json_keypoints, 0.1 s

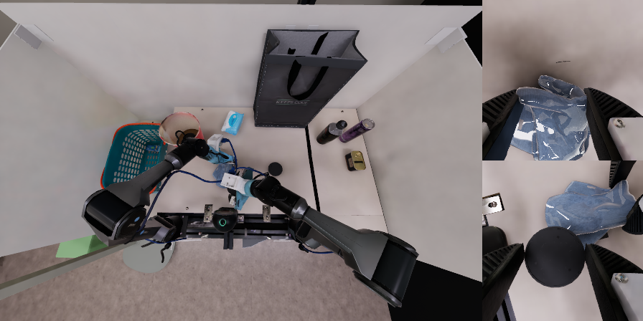R 167 4 85, 11 43 -90, 96 -29 -3, 74. L 293 52 40, 5 -35 -93, -20 -92 34, 70. Camera 110 -25 690, 28 0 -96, 1 -100 0
{"right": {"points": [154.4, -48.1, 192.4, 122.3, 17.3, 86.1, 212.0, -10.1, 83.5]}, "left": {"points": [287.8, 94.3, 151.6, 284.6, 10.3, 54.9, 302.3, 93.2, 24.2]}}

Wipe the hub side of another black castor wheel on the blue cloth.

{"right": {"points": [154.6, -47.8, 190.8, 133.2, 15.5, 84.3, 204.8, -6.3, 83.3]}, "left": {"points": [290.1, 95.0, 146.9, 288.3, 23.6, 45.2, 300.9, 83.7, 23.6]}}
